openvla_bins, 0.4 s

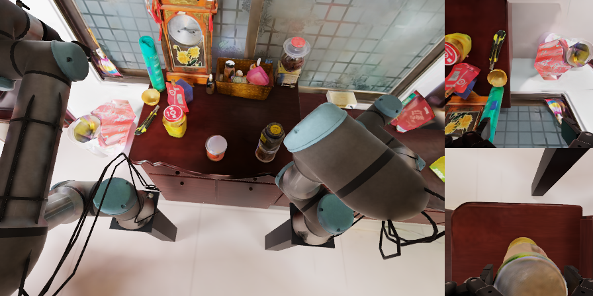R 510 9 998, -2 46 89, -100 -8 2, 87. L -458 -283 733, 2 -3 100, -100 -8 2, 87. Camera 957, 2 -46 -89

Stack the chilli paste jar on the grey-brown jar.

129 96 66 128 128 128 255 128 128 128 128 128 128 255
